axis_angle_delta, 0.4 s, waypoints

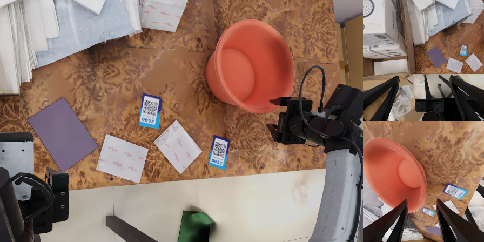R 385 -362 171, 35 -1 -94, -94 -1 -35, 58. L 277 216 309, 47 0 -88, 2 -100 1, 98. Camera 299 195 856, 9 -41 -91, -5 -91 41

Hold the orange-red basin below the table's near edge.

right position: -0.2 0.1 -0.7; rotation: 0.57 0.82 0.00 1.9; gripper: 5.6
